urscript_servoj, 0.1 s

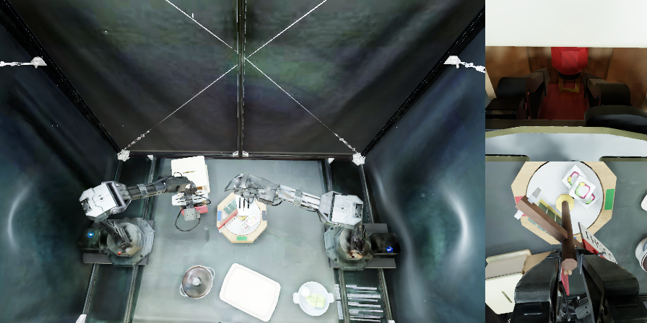R joints -15 21 -29 1 96 167, 116 -13 237, 0 1 -100, -100 2 0, 15. L joints 36 7 35 -11 53 120, 157 207 44, -17 -2 -98, 20 -98 -1, 38. Camera -206 -10 1247, 44 0 -90, 2 -100 1
servoj([-0.2617, 0.3662, -0.5010, 0.0107, 1.6779, 2.9224]) # right
rq_move(195) # right
servoj([0.6301, 0.1149, 0.6064, -0.1842, 0.9274, 2.1005]) # left
rq_move(103) # left

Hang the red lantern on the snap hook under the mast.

rq_move(255) # right
servoj([0.6293, 0.1238, 0.6150, -0.1976, 0.9090, 2.1083]) # left
rq_move(108) # left
